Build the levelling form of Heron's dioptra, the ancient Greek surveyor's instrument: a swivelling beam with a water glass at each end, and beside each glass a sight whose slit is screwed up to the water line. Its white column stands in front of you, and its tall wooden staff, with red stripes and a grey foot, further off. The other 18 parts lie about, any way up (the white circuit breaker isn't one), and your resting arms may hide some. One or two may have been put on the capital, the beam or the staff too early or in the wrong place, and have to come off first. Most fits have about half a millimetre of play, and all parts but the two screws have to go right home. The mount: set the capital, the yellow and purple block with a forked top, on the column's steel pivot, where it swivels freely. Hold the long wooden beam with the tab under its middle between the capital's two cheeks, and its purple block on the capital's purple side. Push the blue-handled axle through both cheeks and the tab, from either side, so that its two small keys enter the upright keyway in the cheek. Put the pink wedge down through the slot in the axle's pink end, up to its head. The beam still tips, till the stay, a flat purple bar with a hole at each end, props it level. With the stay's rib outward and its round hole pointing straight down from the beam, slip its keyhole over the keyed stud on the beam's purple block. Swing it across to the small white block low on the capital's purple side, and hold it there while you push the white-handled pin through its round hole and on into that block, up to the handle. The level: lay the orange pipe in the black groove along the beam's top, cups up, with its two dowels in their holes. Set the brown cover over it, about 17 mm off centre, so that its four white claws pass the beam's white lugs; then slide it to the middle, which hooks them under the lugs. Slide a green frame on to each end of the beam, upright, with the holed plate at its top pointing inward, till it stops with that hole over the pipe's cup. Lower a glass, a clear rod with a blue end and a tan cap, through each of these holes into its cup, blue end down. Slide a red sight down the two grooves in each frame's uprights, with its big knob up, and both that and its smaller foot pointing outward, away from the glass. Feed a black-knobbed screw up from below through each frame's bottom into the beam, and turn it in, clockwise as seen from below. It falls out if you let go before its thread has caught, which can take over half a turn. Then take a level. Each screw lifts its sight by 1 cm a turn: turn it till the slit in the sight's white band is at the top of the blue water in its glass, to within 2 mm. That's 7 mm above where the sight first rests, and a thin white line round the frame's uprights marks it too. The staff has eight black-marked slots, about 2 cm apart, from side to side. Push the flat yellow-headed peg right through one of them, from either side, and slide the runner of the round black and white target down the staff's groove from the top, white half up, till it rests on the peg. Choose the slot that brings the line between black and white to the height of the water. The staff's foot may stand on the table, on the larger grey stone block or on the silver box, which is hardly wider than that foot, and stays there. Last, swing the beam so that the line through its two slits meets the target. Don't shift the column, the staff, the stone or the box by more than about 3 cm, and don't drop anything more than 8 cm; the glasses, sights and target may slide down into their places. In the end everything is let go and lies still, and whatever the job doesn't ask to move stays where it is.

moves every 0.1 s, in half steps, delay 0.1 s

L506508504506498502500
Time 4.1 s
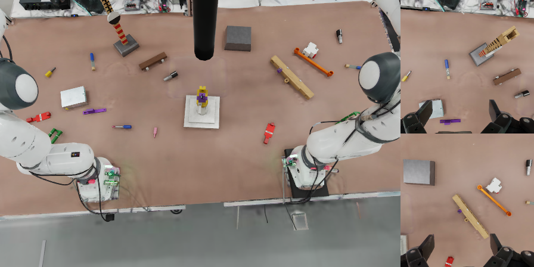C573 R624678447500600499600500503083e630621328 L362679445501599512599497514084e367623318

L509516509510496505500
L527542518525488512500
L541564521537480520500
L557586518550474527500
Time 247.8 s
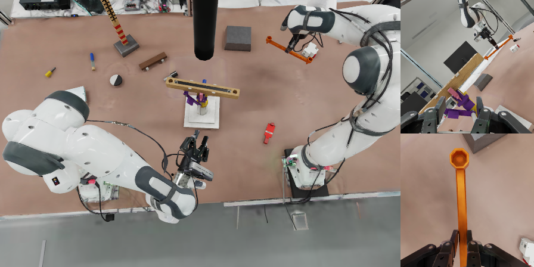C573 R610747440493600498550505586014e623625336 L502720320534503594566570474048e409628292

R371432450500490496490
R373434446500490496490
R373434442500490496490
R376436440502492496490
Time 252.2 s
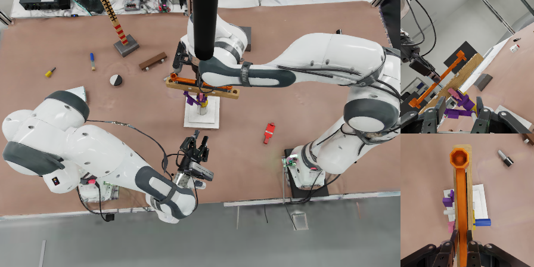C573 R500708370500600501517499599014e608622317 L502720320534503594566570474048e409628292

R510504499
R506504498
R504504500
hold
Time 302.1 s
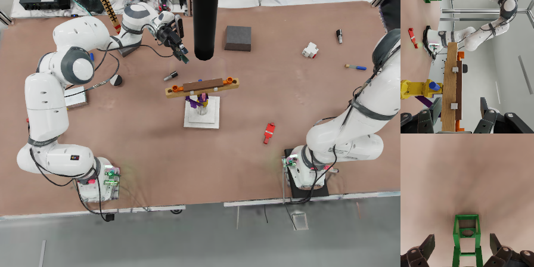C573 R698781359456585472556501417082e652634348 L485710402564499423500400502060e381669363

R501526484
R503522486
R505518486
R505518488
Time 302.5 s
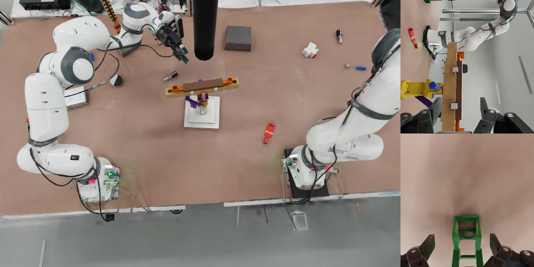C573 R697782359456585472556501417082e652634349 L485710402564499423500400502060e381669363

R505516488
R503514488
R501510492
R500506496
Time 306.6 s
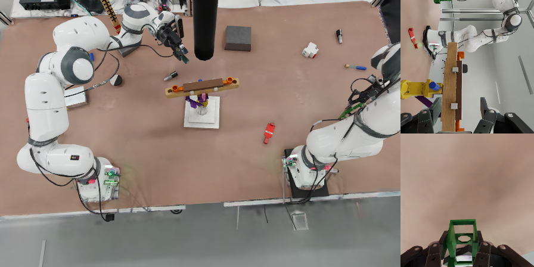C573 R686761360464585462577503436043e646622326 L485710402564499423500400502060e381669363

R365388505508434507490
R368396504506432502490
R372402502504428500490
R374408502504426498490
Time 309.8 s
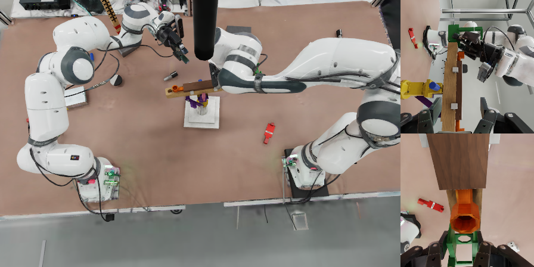C573 R549720377547588508483501599043e615620314 L485710402564499423500400502060e381669363

R493504510
R496502504
hold
R504496498
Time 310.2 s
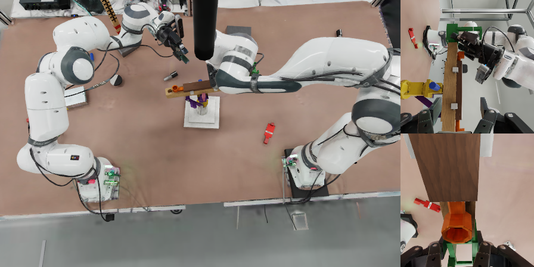C573 R548721379549587509481500598043e612621315 L485710402564499423500400502060e381669363

R504494498
R504496498
R504498498
R504498498
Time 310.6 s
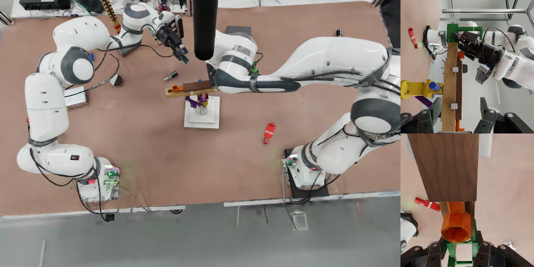C573 R548720379549587509481501598043e612621316 L485710402564499423500400502060e381669363

R504498498
R504498498
R504498498
R502498498
R500498496
R498496496
R496496496
R496496496
R496496498
R496496498
R498496498
R498496498
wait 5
R498500498
R496500498
R492500497
R490500497
R490502497
R488502497
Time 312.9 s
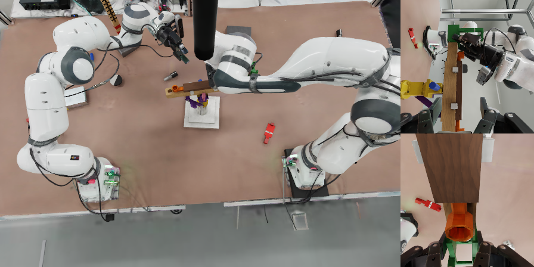C573 R547719378549587509481500598043e612621316 L485710402564499423500400502060e381669363

R488504497
R486504499
R488506499
R490508501
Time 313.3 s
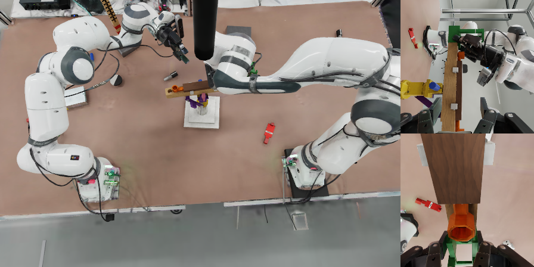C573 R546719378549587510481500598043e612621316 L485710402564499423500400502060e381669363

R490508501
R490508501
R490508501
R490508501
R490508501
R492508501
R494506500
R496504500
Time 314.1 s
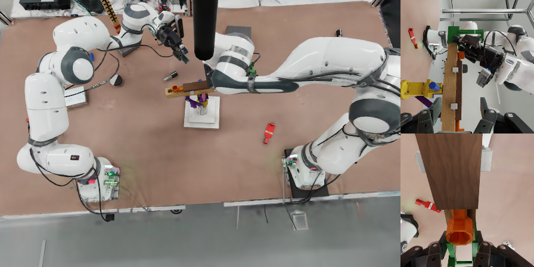C573 R545720378549587510481500598043e611621316 L485710402564499423500400502060e381669363

R500500498
R502498496
R502498496
R504498496
R502498496
R502500496
R502500496
R502500496
R502498496
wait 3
R496498498
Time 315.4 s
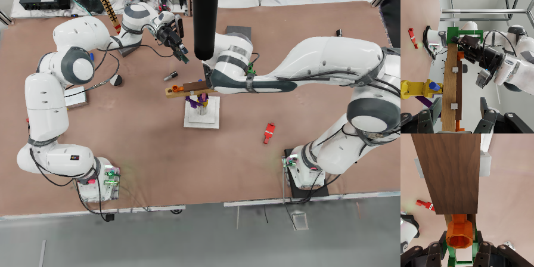C573 R544720378549587509482500598043e610622317 L485710402564499423500400502060e381669363

R488498497
R482498497
R474498496
R472500496
R468502498
R466506500
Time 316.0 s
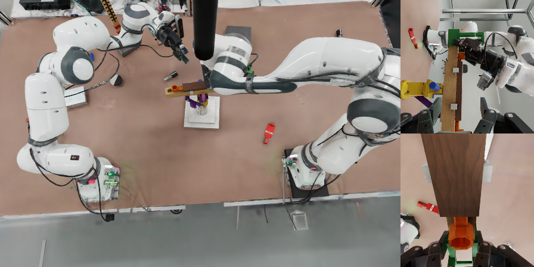C573 R542719376548587509481500598043e610622317 L485710402564499423500400502060e381669363

R464508502
R462508502
R460508503
R466508504
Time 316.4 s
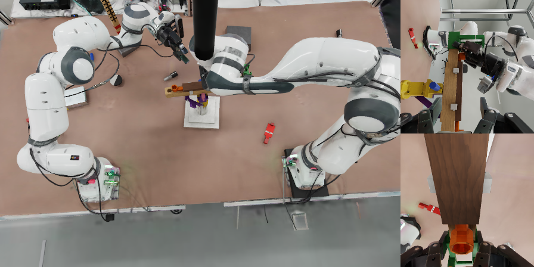C573 R540719376549587509481500598043e608622317 L485710402564499423500400502060e381669363

R468508504
R474508504
R476508504
R478508503
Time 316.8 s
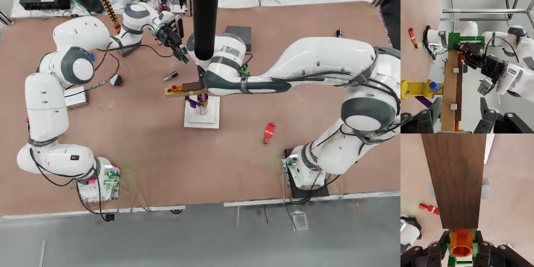C573 R539719376549587509482500598043e606623318 L485710402564499423500400502060e381669363

R480508503
R486508503
R494506504
R500502504
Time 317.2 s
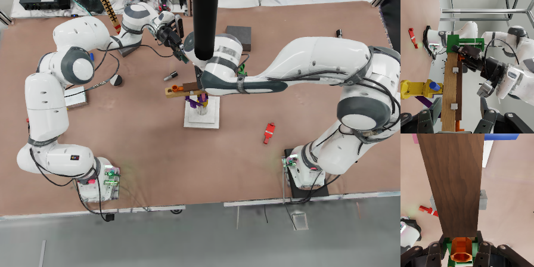C573 R536720376549587509481500598043e605624319 L485710402564499423500400502060e381669363

R504500502
R506498500
R508498501
R508498501
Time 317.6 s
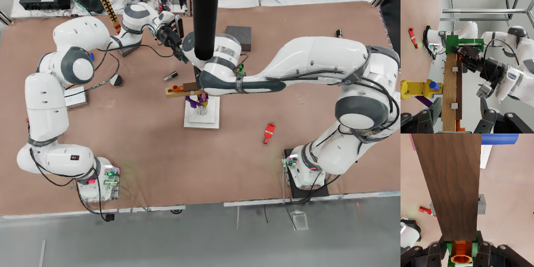C573 R535720376549587509481500598043e604624320 L485710402564499423500400502060e381669363

R508498501
R508498501
R508498501
R508498501
R500498500
R494498498
R486498497
R480498495
R472498494
R468500492
R464502492
R462504494
R460504493
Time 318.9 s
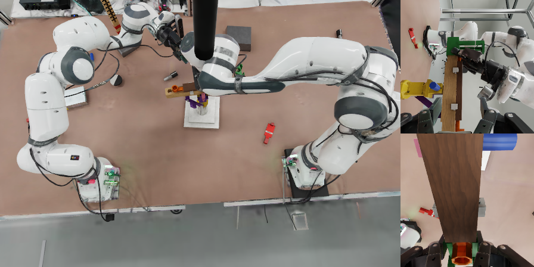C573 R533719375549587509481500598043e603625320 L485710402564499423500400502060e381669363

R458504493
R462504494
R470504496
R476504496
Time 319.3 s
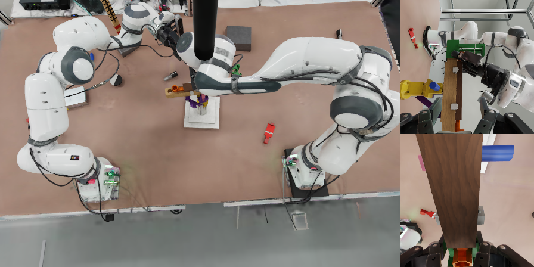C573 R530719375549587509482500598043e601626321 L485710402564499423500400502060e381669363

R480504497
R482504497
R484502497
R486502497
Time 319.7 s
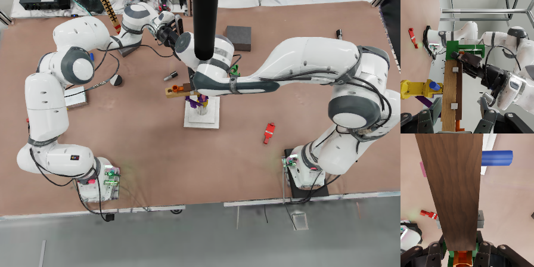C573 R529720375549587509481500598043e600626321 L485710402564499423500400502060e381669363

R490502497
R492502497
R496502498
hold
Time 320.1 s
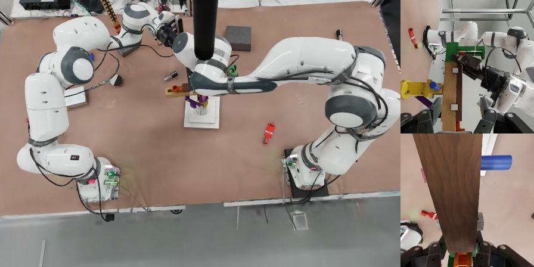C573 R528720375549586509482500598043e599627322 L485710402564499423500400502060e381669363

hold
hold
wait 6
R498502500500500502526
R498502500500500502526
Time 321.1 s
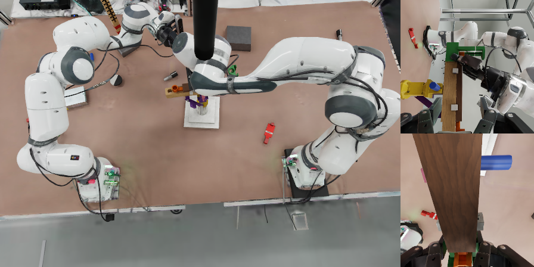C573 R527720375549586509482500598043e598627322 L485710402564499423500400502060e381669363

R498502500500500502526
R502502500500500502521
R508500505500502500508
R510498505
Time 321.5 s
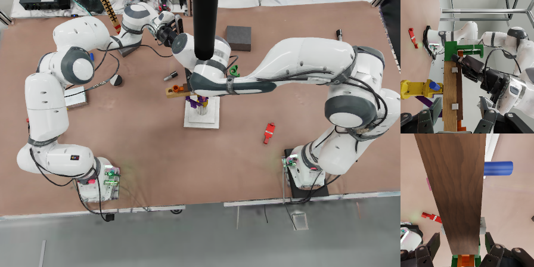C573 R526720374548587509481501598069e598627322 L485710402564499423500400502060e381669363

R510498505
R510498505
R510498505
R508498503
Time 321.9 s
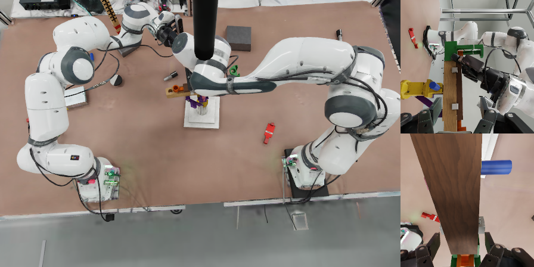C573 R526720374548587509482500598069e598627322 L485710402564499423500400502060e381669363

R506498500
R504498498
R502496498
R502496498
R502496498
R502496498
R502496498
R502496498
R502496498
R502498498
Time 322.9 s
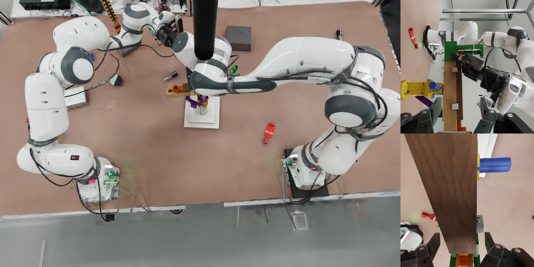C573 R527720375548587508482500598069e598627322 L485710402564499423500400502060e381669363

hold
hold
hold
hold
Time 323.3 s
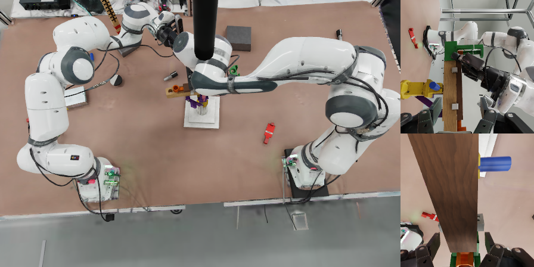C573 R527720374548587508482500598069e599627322 L485710402564499423500400502060e381669363

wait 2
R498492500
R496486500
R490468499
R484450499
R476426500500502500500
R472408502502504500500
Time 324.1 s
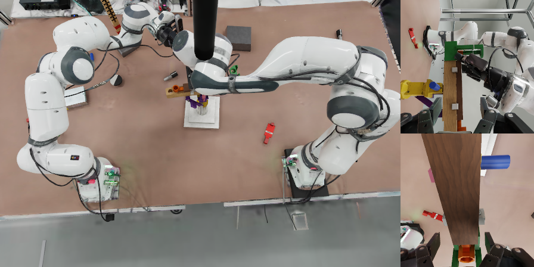C573 R527716374549587509482500598069e599626321 L485710402564499423500400502060e381669363

R476390504504512502500
R480378507508520503500
R491368511512534505500
R499360514516544507500
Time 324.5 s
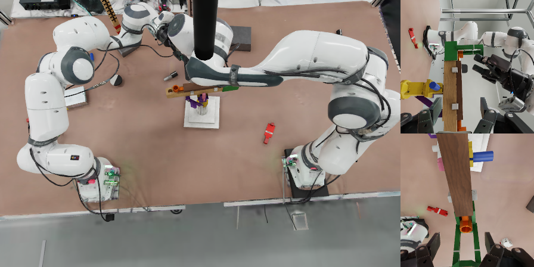C573 R526700374548587508488498599069e600626321 L485710402564499423500400502060e381669363

R512366529520556507500
R523374542523562510500
R536400558525570510500
R546424571527574510500
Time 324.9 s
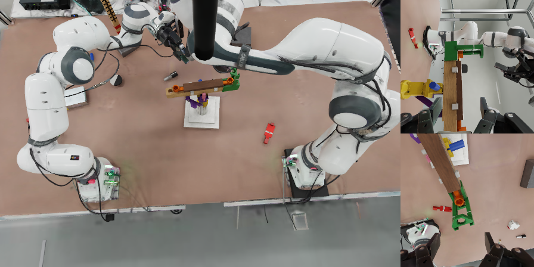C573 R529679377546589505514487598069e601626321 L485710402564499423500400502060e381669363

R561456584528578508500
R570478593528580508500
R582502597528582508500
R590518600530582508500
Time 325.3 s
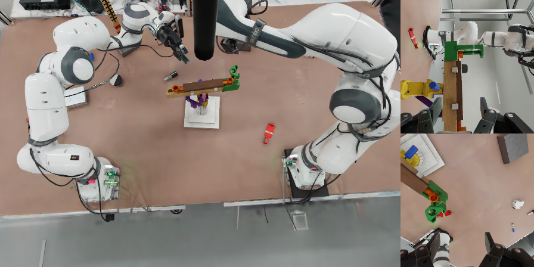C573 R540671390543590500550476583069e604625323 L485710402564499423500400502060e381669363

R596540598530580508500
R602554595530578506500
R607568587528576506500
R609576581526572504500
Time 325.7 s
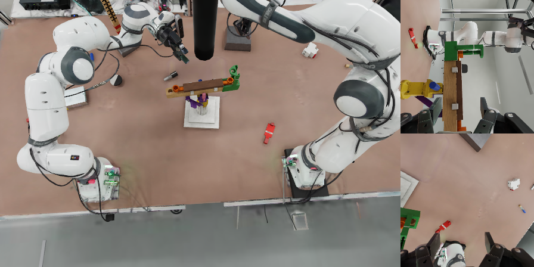C573 R556675406540592496579468552069e609624325 L485710402564499423500400502060e381669363

R611584575526568504500
R612588571526566504500
R612592567526564504500
R614592563524562504500
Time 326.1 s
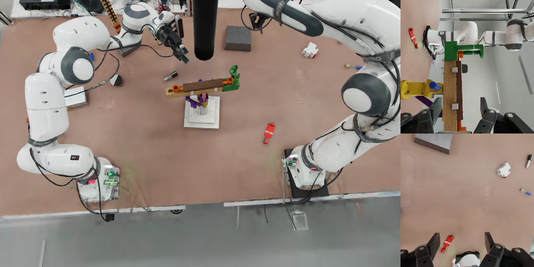C573 R573687419536593494592465518069e615622325 L485710402564499423500400502060e381669363

R616592560524560502500
R617594558524558502500
R617594554522558499500
R619594554522556499500
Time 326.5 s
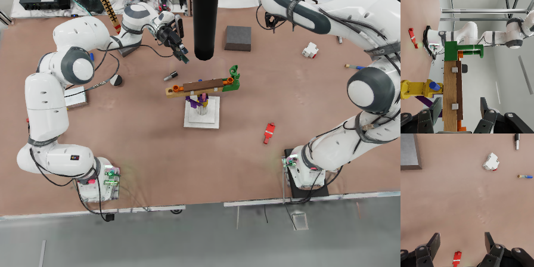C573 R592701428532594492593467485069e620622326 L485710402564499423500400502060e381669363

R621592552522554497500
R621594552522554497500
R623594550520552495500
R625596550520552493500
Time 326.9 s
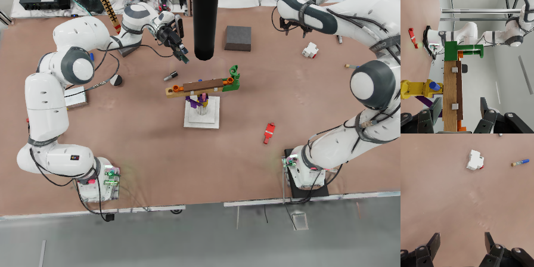C573 R611715435529596492585471456069e623622328 L485710402564499423500400502060e381669363

R627600552518552493500
R629602552519552491500
R631602553519550491500
R631602551519550491500
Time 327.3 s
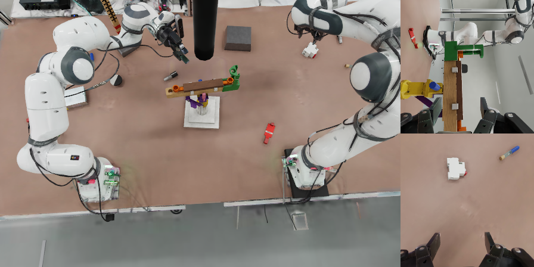C573 R631729439526596492569476432069e626623332 L485710402564499423500400502060e381669363

R631600545516550493500
R634598541516550493500
R636596537516550495500
R638594533516550495500
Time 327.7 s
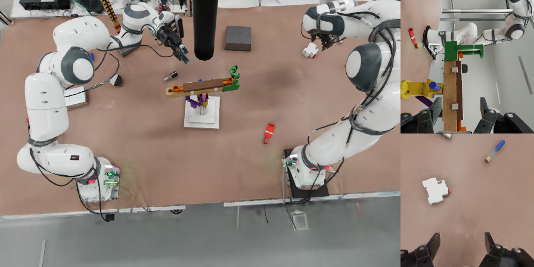C573 R652743443526596493549481415069e627626339 L485710402564499423500400502060e381669363

R640592531516550493500
R642590529514550493500
R645586527514550493500
R649582528514548493500e525560584
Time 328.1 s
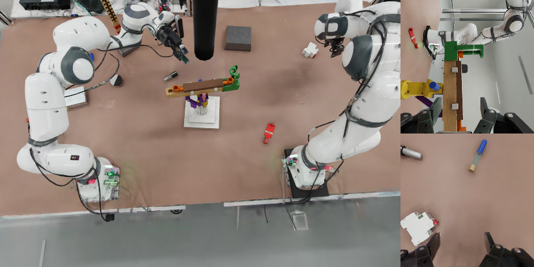C573 R673756443524597494524488404069e629631348 L485710402564499423500400502060e381669363

R654576530515546491500e531566584
R657574528515546491500
R642570529512542493500
R630566530510538493500
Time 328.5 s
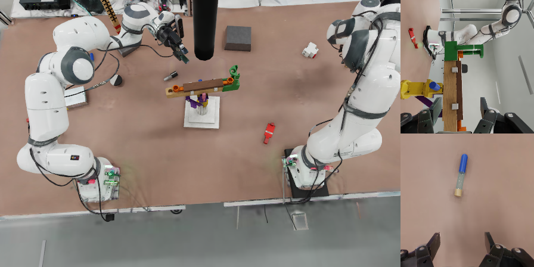C573 R699768442523597495496496400069e635638358 L485710402564499423500400502060e381669363

R598554534508526493500
R572542535507518492500
R538528534503510492500
R518518533502504494500
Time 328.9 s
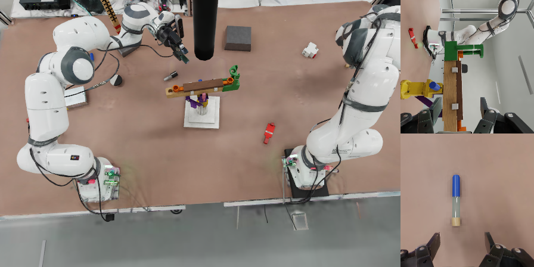C573 R711773441523597495484499401069e640643363 L485710402564499423500400502060e381669363

R506512532
R504510530
R506510526
R508510525
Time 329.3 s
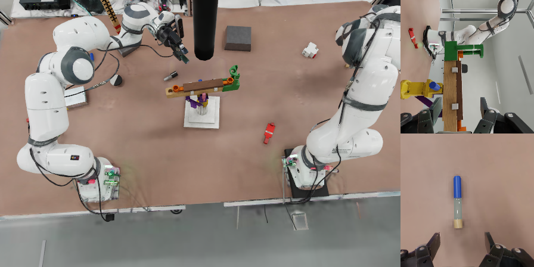C573 R711774443523597495483499401069e640645364 L485710402564499423500400502060e381669363

R509510523
R507510516
R505508510
R502502504
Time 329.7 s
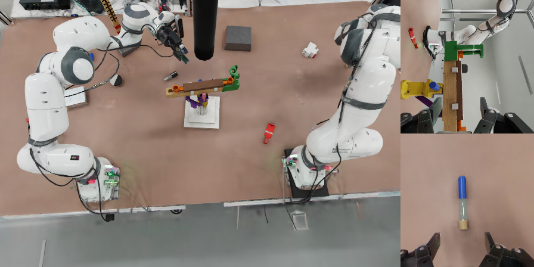C573 R712775446525597496483500401069e640647366 L485710402564499423500400502060e381669363

hold
R498494498
R498494496
R496494496
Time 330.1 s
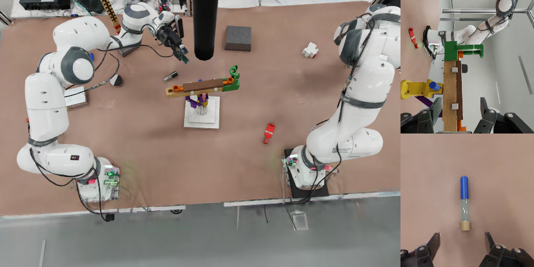C573 R713776446526597496483500401069e640648367 L485710402564499423500400502060e381669363

R496494496
R496494494
R498494494
R498496494
R496496494
R496498494
R496498494
R496502494500500502489
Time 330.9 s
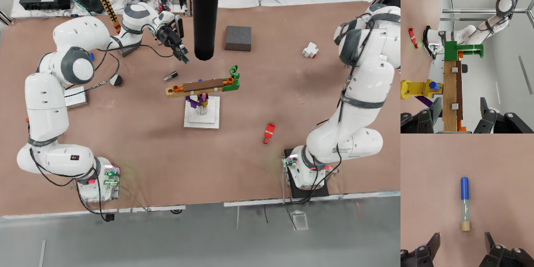C573 R713775446526597496483500401069e640647367 L485710402564499423500400502060e381669363

R498506494500500502489
R502518494500500500489
R506528496
R510540499
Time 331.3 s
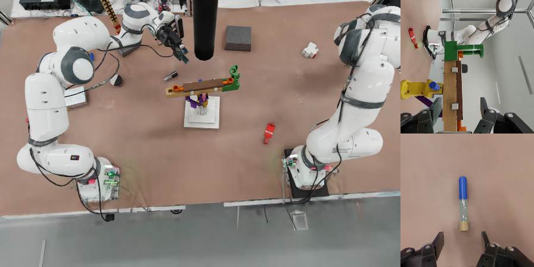C573 R713776445525597495483500402058e640647367 L485710402564499423500400502060e381669363

R514548501
R518554505
R520558507
R519556509
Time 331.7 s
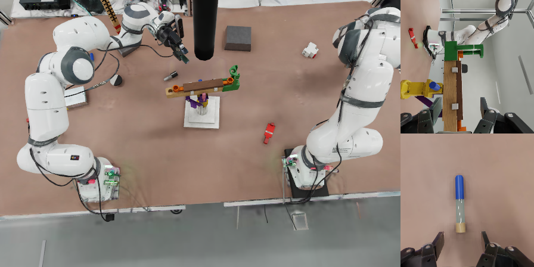C573 R713779444526597495482500402058e640649368 L485710402564499423500400502060e381669363

R519552511
R519546513
R519540515
R517534517
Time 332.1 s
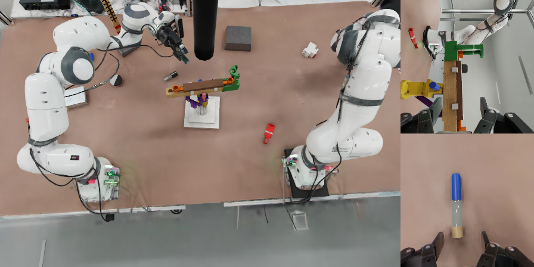C573 R714784443526596495482500402058e640651370 L485710402564499423500400502060e381669363

R517530519
R515526521
R513522521
R513522519
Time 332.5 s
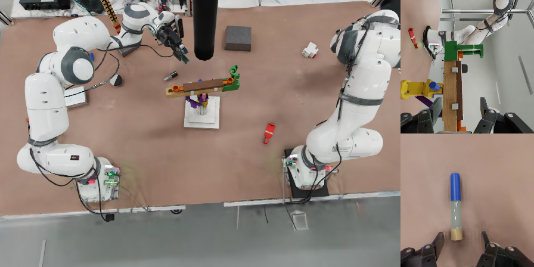C573 R714786443526596495481500402058e641652370 L485710402564499423500400502060e381669363

R513522519
R513522517
R513520515
R511516511
